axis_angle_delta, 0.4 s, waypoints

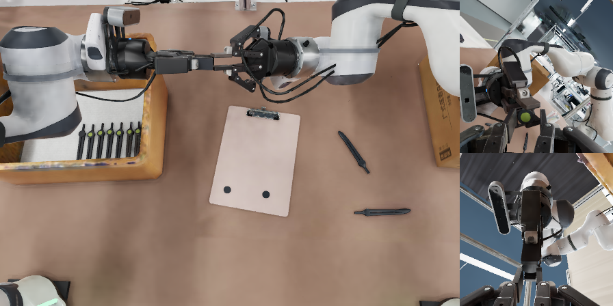R 494 42 354, -37 83 42, -71 4 -70, 20. L 493 63 354, 2 -100 -8, -70 -7 71, 33. Camera 134 -24 853, 33 7 -94, 4 -100 -6

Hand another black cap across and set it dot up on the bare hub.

right position: -0.1 0.0 0.1; rotation: 0.58 -0.57 0.58 0.1; gripper: 0.0
left position: 0.1 0.1 -0.1; rotation: 0.69 0.02 0.73 0.2; gripper: 0.0
